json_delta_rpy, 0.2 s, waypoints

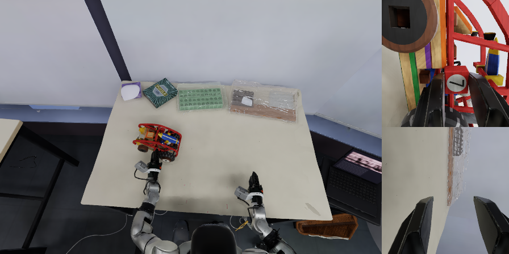R 325 -216 92, 97 -2 -22, 22 -1 98, 40. L 425 251 106, 100 1 9, -7 -53 85, 22. Camera 71 60 1021, 48 2 -88, 4 -100 0

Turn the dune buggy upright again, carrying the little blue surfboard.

{"right": {"position": {"x": 0.1, "y": -0.1, "z": 0.1}, "rotation": {"roll": 0.0, "pitch": -0.1, "yaw": 0.0}, "grip": 0.49}, "left": {"position": {"x": 1.2, "y": 11.3, "z": -11.5}, "rotation": {"roll": -10.1, "pitch": 1.3, "yaw": -1.6}, "grip": 0.08}}
